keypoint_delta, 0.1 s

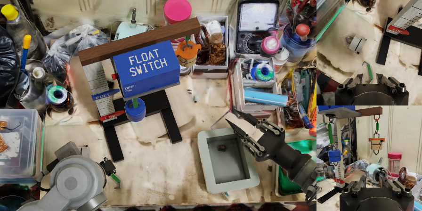R 177 945 333, -72 14 68, 69 0 73, 31. L -136 1049 223, 3 97 26, 82 -17 55, 30. Camera 1148, 0 93 36, 100 0 0

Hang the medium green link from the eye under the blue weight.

R501498503497500497503499504 L499514522510508475508505462
